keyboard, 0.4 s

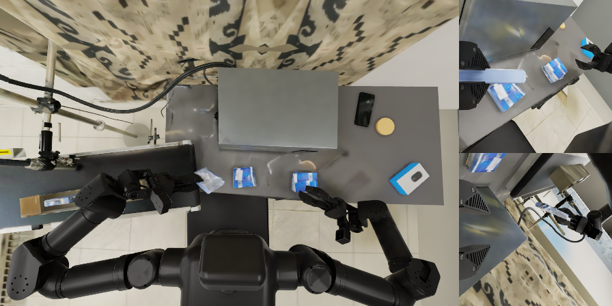R 319 868 -115, -88 -5 47, 31 -80 51, 43. L -109 811 -67, 75 66 6, -35 48 -80, 14. Camera 1089, 1 100 5, 100 -1 0

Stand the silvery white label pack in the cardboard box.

R> d2 r1 w1 L> a115 r26 s14 k10 q11 j9 x14
